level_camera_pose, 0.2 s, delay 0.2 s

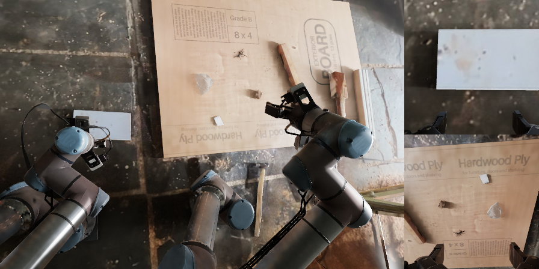R 459 674 215, 0 87 50, -100 1 -4, 88. L -154 1040 106, 0 100 7, 100 0 0, 88. Camera 1122, 28 95 15, 96 -28 0
R615669304500587550400501496088 L461760276500600507600500500088

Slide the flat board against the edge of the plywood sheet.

L461768277500600507600500500088
